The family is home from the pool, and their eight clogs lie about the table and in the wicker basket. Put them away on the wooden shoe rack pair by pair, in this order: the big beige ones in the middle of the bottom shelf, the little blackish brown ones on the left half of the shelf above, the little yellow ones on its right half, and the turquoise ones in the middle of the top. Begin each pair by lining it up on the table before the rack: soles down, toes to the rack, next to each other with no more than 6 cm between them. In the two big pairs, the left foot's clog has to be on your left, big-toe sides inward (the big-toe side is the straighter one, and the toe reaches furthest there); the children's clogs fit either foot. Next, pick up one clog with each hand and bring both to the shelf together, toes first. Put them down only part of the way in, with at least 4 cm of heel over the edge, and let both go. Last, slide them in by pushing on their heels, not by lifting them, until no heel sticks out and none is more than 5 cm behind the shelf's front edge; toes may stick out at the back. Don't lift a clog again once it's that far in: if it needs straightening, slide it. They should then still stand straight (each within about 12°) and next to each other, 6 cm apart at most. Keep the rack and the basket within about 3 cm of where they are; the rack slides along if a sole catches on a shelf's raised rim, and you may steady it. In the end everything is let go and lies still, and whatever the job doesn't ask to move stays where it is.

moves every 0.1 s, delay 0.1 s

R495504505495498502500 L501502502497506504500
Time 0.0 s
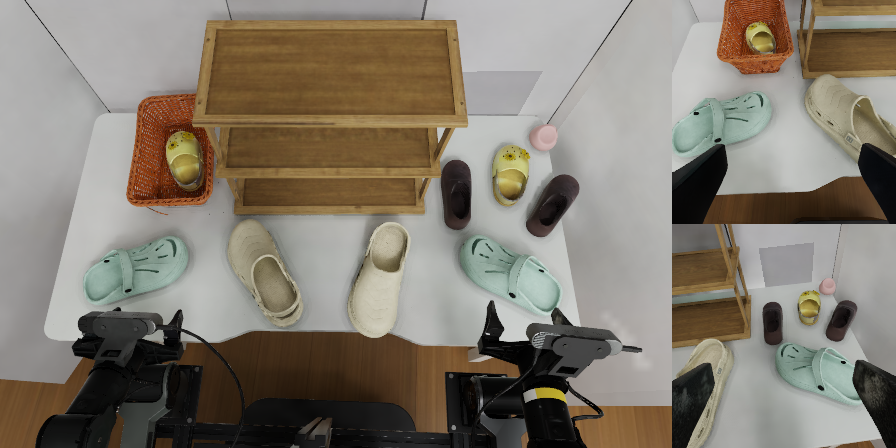C568 R572683293506544590599505491100 L417692290502564577600499497100

R489509509490495505500 L502503505493512509500
R485511512486494506485 L503505507491517512485
R483511513485493507485 L504505509490518514485
R483509512485494506479 L504503510492519514477
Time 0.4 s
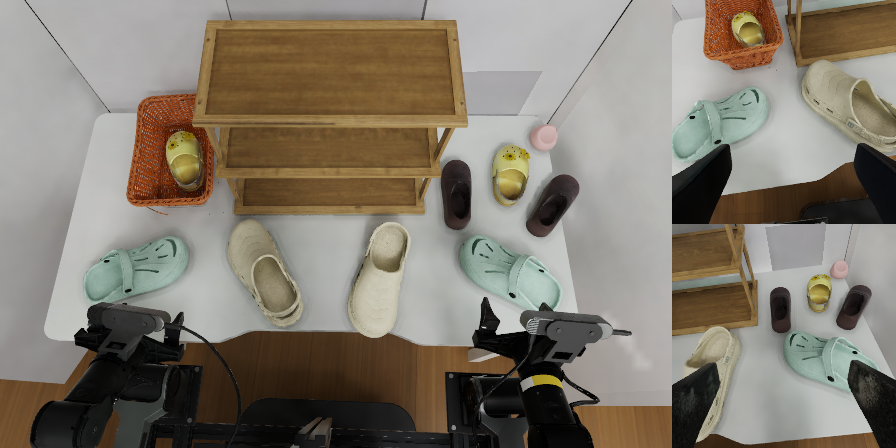C568 R569687295500554584599509494089 L417694291506570571598507484089

R483508512485494506485 L505502510493519514484
R484507512486495505479 L505502511494519514477
R483507512486495505485 L506502512494519514484
R483507512486495505478 L507502512494519514477
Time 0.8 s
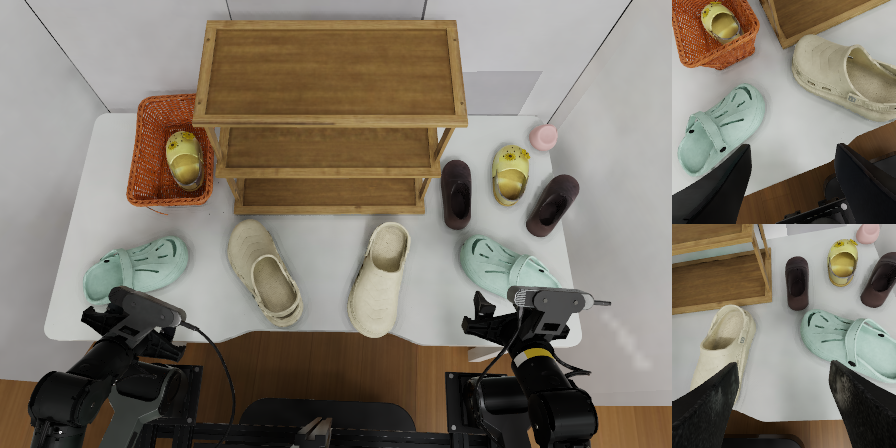C568 R564691299491567573599515498061 L419697293509579561591519462060

R483508512486495504484 L508502512495519514484
R483508512487495504493 L509503512495519514492
R483508512487496504500 L509503512495520514500
R484507513488497503500 L510503512496520514500
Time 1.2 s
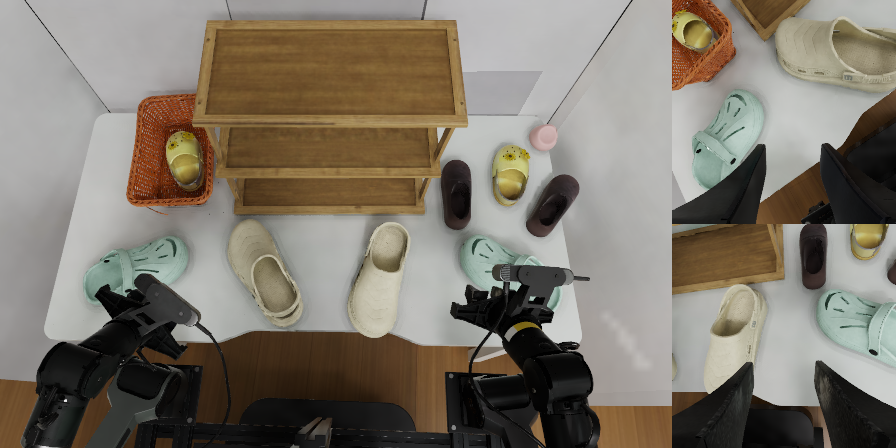C568 R558694302484578561598520500043 L421699296509585552576528441041

R483507514488497504500 L510503512497519514500
R483507514489498503500 L511504512497518514500
R483506515489498503500 L512504512496518513500
R482506515490498503500 L513505511496518513500
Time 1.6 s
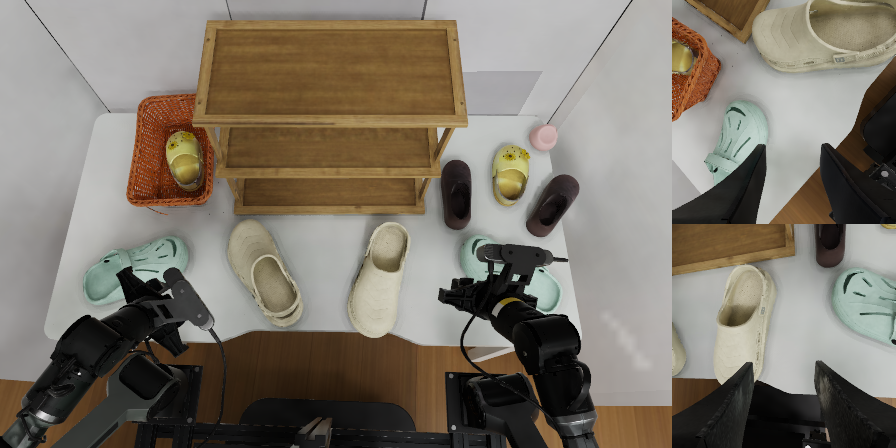C568 R552699306479587546597523499043 L424701299505590544553535423041

R483506516491498503500 L514505511497520513500
R482507517491499503500 L515505510497520514500
R482507517491499503500 L515505510497520514500
R482507518492499503500 L515506510498520514500
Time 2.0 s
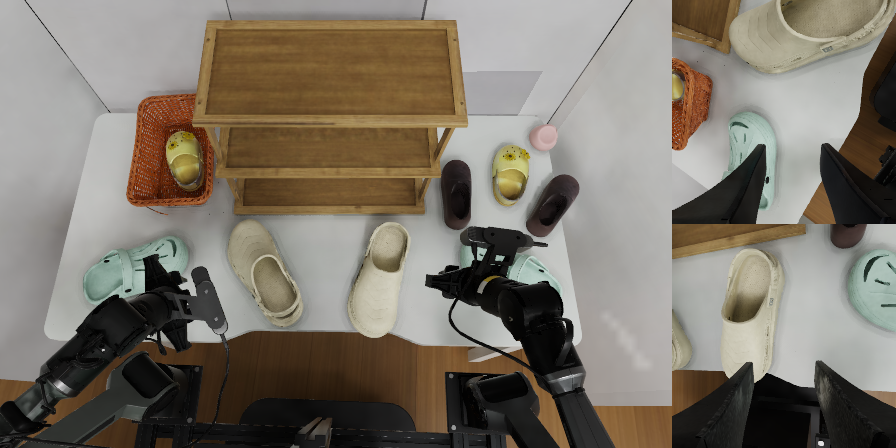C568 R548702309477591535597525498043 L428703301501592539531537413041

R482508518492500503500 L515507509498520514500
R482508518493500503500 L516508509498520513500
R482509518493500502500 L517508508497520513500
R482509518493500502500 L518508508497521514500
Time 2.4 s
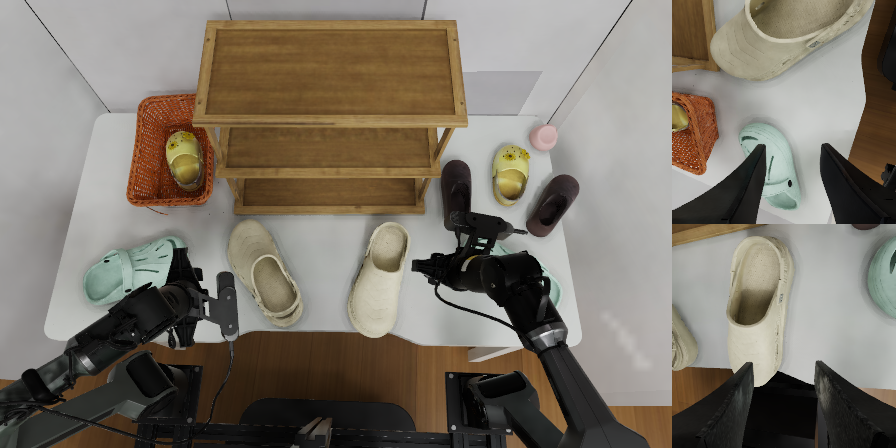C568 R543706314475594524596527495043 L432706304494593536505536407041

R482509519493500502500 L518508507498521514500
R482509519494500502500 L518509506498521514500
R481510519494500502500 L517510506498520514500
R481511518494501502500 L518510505498520514500
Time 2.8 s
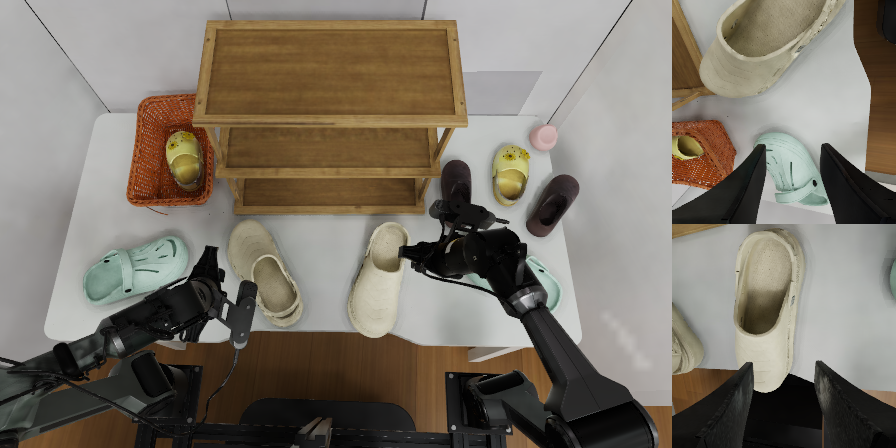C568 R538710318474595515596528492043 L437709305487593534478531408041

R481511518495501502500 L518510505498520514500
R481511519495501502500 L518511504499520514500
R481511519495501501500 L518511503499521514500
R481512519496501501500 L518512502499521515500
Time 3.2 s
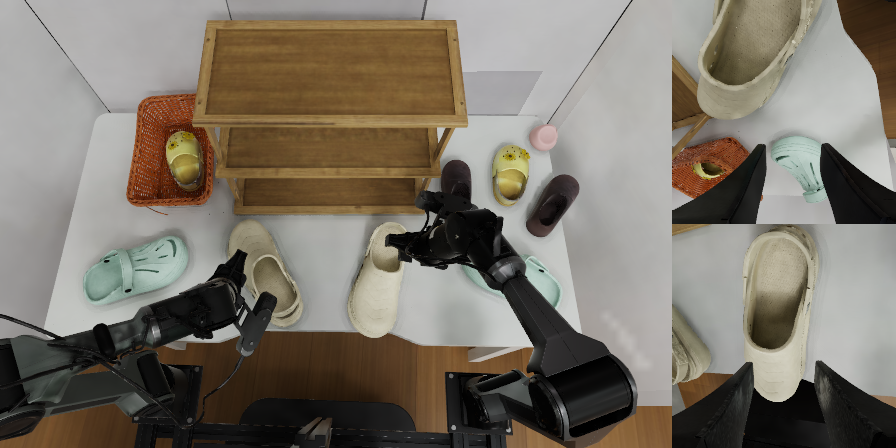C568 R532715323473596508595528489043 L442714306479591535454522414041

R481512519496501501500 L517512502498520515500
R481513519496501502500 L517513502499520515500
R481513519496502502500 L517513501499520515500
R482512517497502502500 L516513500499519514500
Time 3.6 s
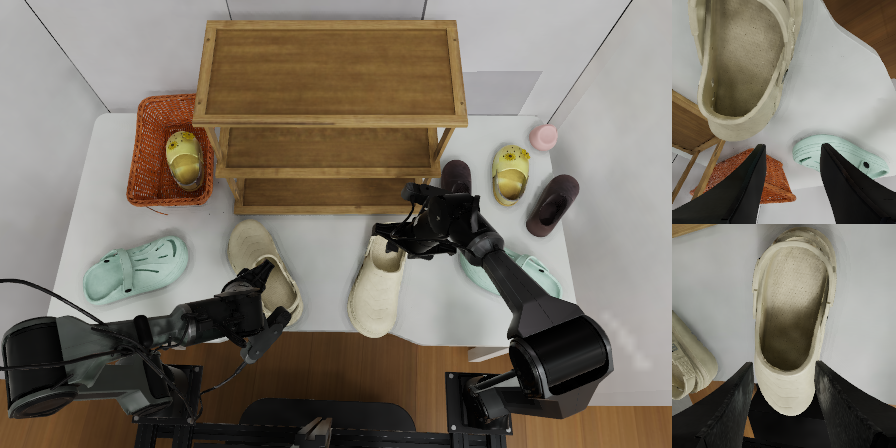C568 R527720328472596502595528485043 L448718306473588538433511427041

R484510515 L514511500499517513500
R486508514498501501500 L511509500499514511500
R490505510 L507505500500509507500
R492504509 L505504500500507506500
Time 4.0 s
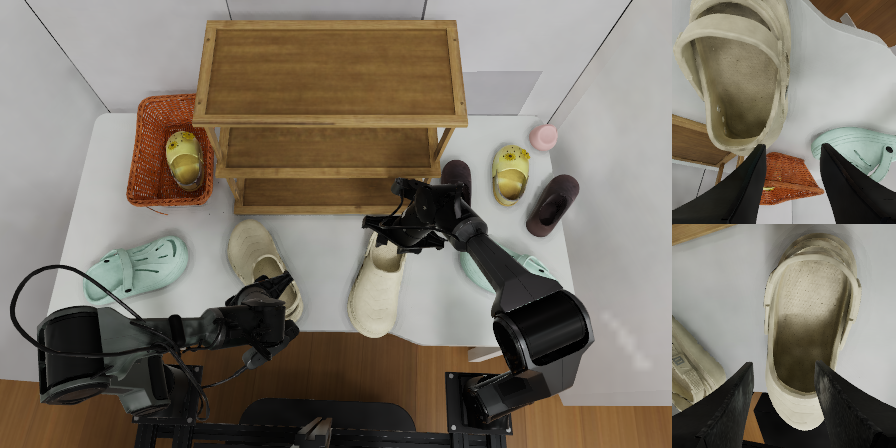C568 R522724332471596499594528483043 L452722306468585542420500440041

R493503507 L505504500500506506500
R492504508500500501500 L505505500500507506500
R491504508 L505505500500507506500
R491504508500500501500 L505504500500507506500
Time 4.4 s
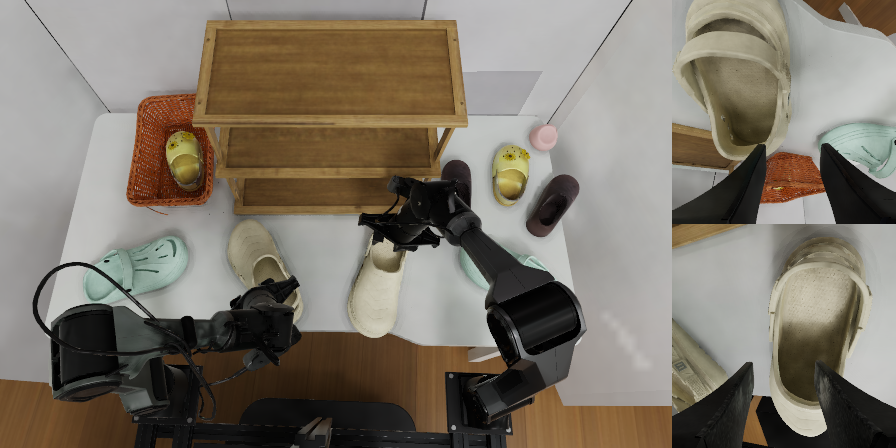C568 R521725333471596498594528482043 L453723306467584544416496446041

R492503508499500501500 L505504500500507506500
R494501507 L504503500500505505500
R496500505 L502501500501503503500
R497500502
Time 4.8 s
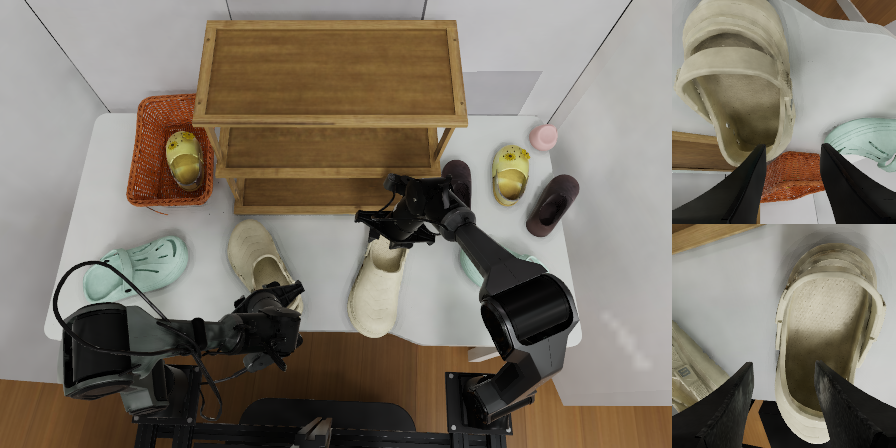C568 R519727335471596498594528481043 L455725306466582546413492451041

R498500501
R498499501
R498499501
hold
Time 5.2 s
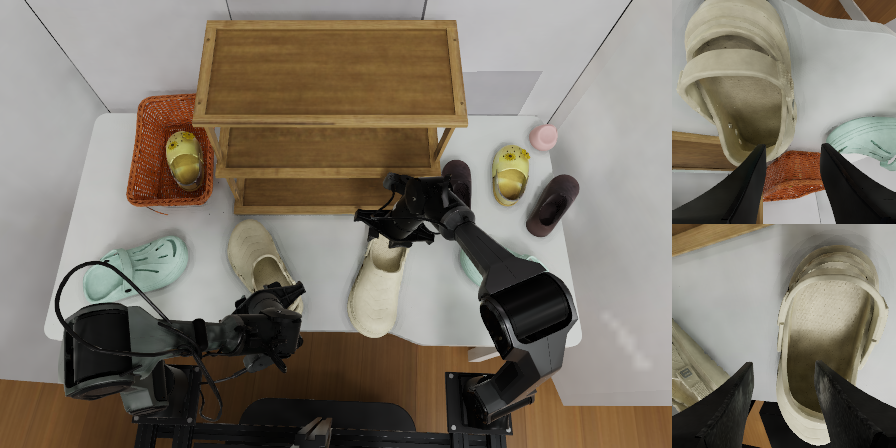C568 R519726336470595498594529481043 L455725306466582546413491452041

hold
hold
hold
hold
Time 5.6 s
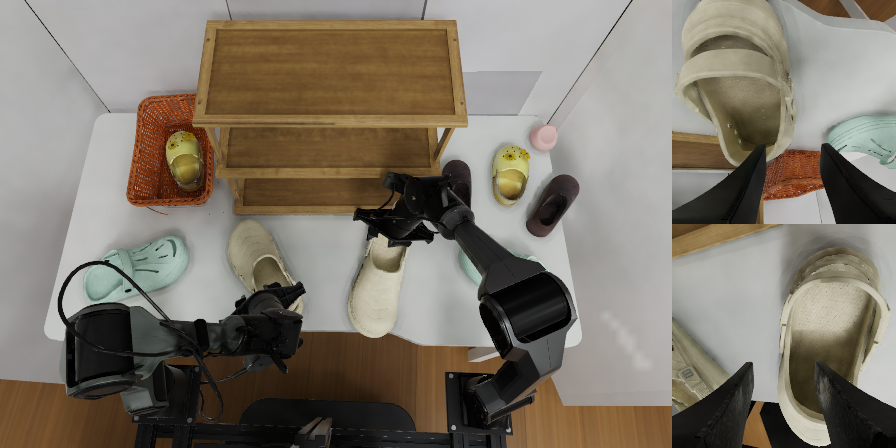C568 R518726336470595498594529482043 L455725306466581547413491452041

hold
R495514501 L496514503
R490528502501501500500 L493528506500501500500
R489533502 L492533507
R490534503 L492533506
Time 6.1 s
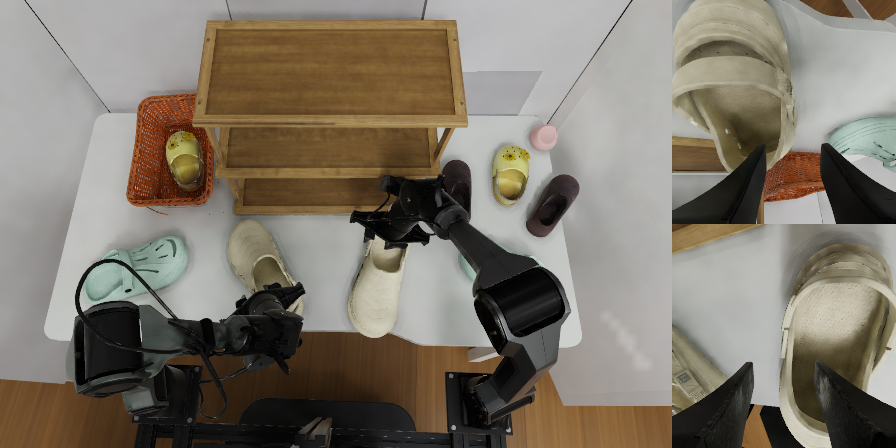C568 R516731336470595497594529481043 L454729307465581548412490453041

R492532502 L493531505
R494527502 L493527504
R495524501 L494524503
R497515501 L495516501
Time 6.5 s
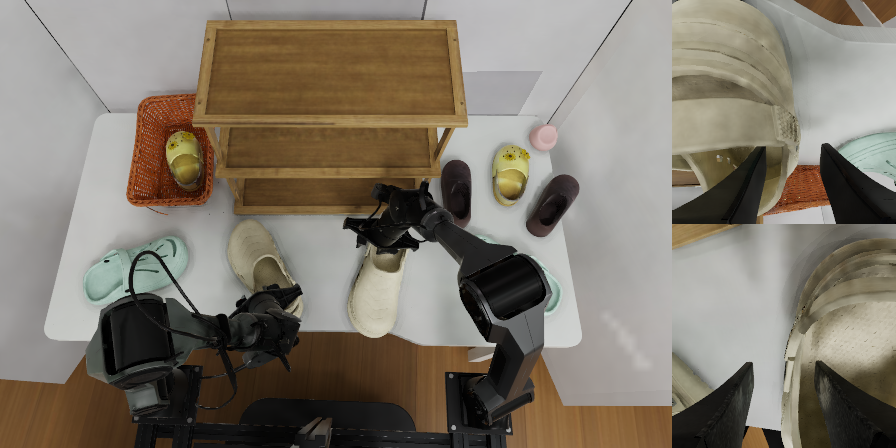C568 R513740336470595498594529480043 L452738309466581548412490453041

R500509500 L496509500
R501504500501499500460 L496505499499500500460
R502503500501499500460 L496503498499499500460
R502503499501499500473 L496503498499499500475
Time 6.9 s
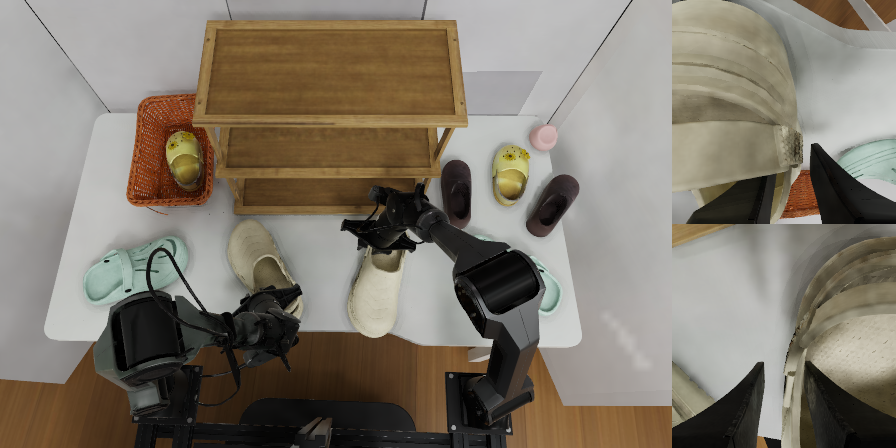C568 R512743337470595498594529481020 L452740309466581548412491453018

R502503499501500500488 L496503498499500500490
R502503499500500500488 L497503498499500500490
R502503499500501500489 L497503498499500500490
R501491499 L499491499
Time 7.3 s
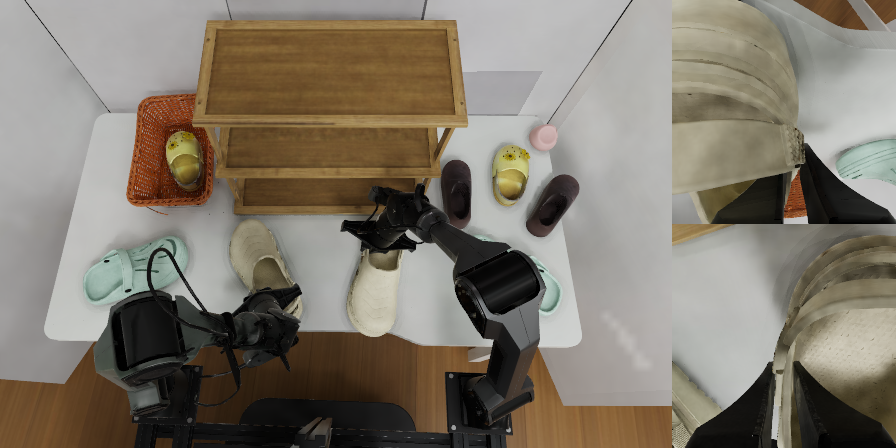C568 R512743337470595498594529482012 L452741309466581548412491453010

R501480498 L499479499
R501470498 L498470498
R501463498 L499463500
R500469500 L500471501
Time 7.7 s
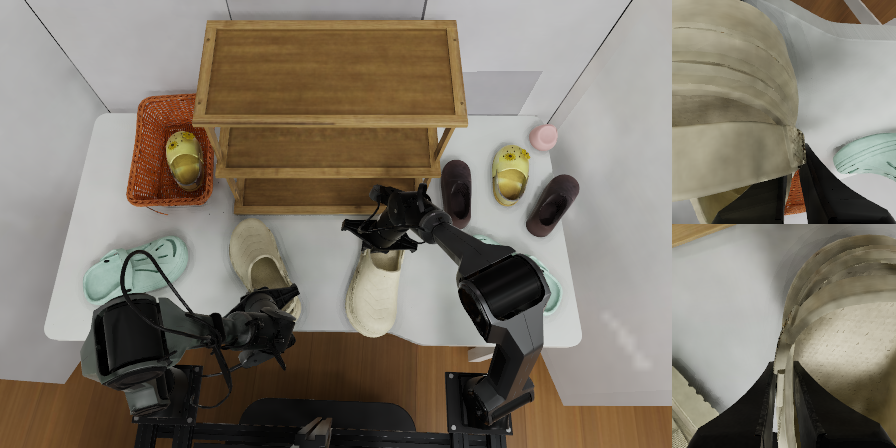C568 R513739336470595498594529480011 L451736309467582547412490454010

R500477502 L501482502
R500485503 L502489501
R500488503 L502492501
R499488504 L503492502
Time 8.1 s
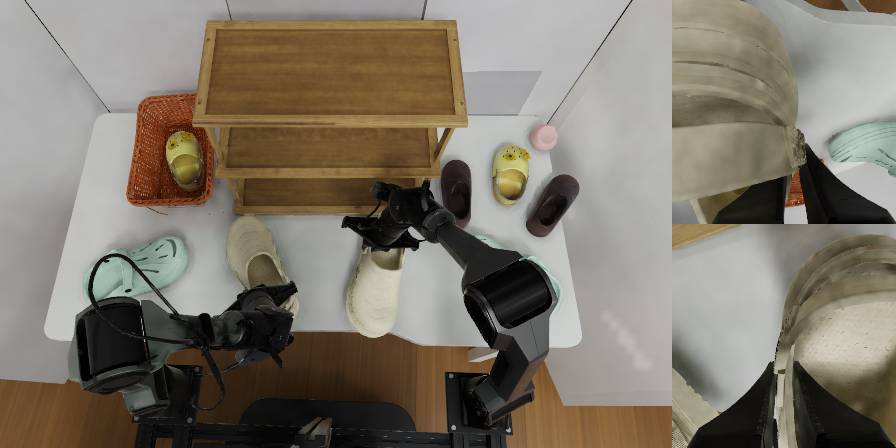C568 R513736335470595498593529480011 L450732308465581547412489454010

R499488504 L503492502
R499490503 L502493501
R500494502 L501496500
R500497501 L501498500
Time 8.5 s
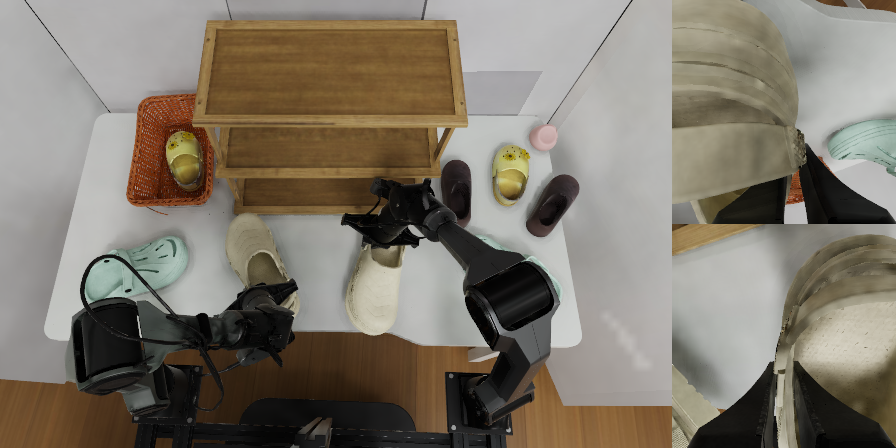C568 R512733336470595499594530481011 L451730309465581547412490453010

hold
hold
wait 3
R500500493501492499490 L501500500500501500491
R500500487503484497490 L502500500500502499491
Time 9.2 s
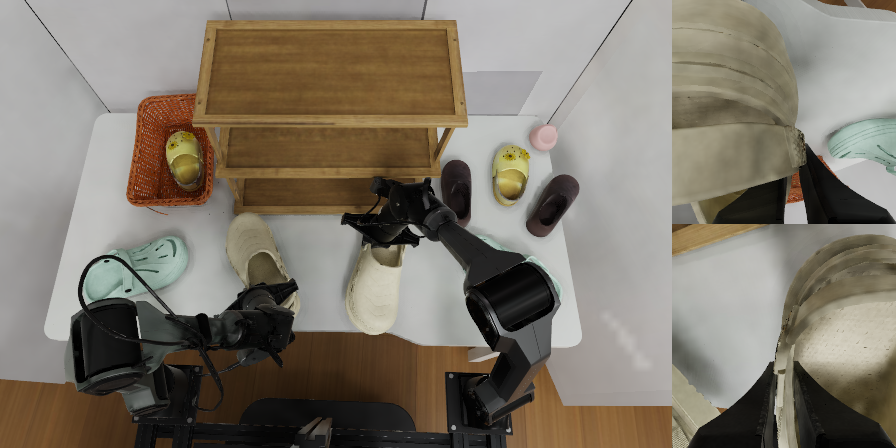C568 R512732336470595498594529482011 L451730309466581547412490453010

R500500481503477496490 L504501501500504499491
R501503477503474495490 L504501501500504499491
R502504475502474495490 L505502501500505499491
R503504476502474495490 L505502502500506499491
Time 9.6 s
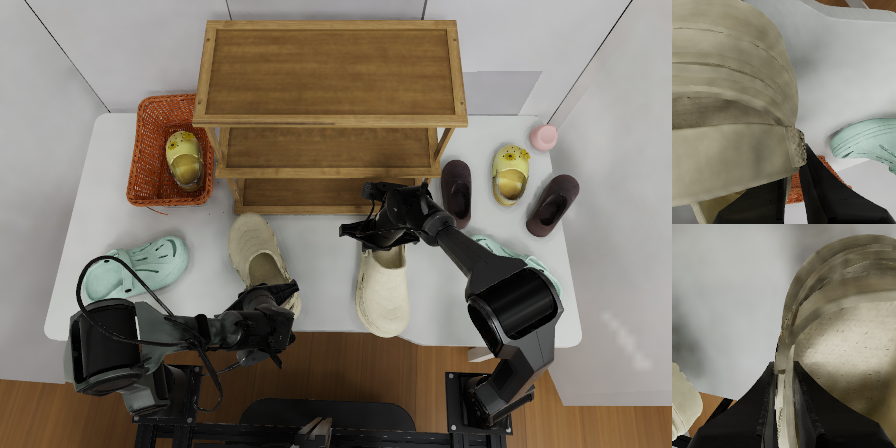C568 R512731332473596497596527504011 L452730309467581548412491454010

R503504477502474495490 L505502502501506499491
R503504478502474495490 L504502502501506499491
R503504478502474496490 L503502501500506499491
R503503479502474496490 L503503501500506499491
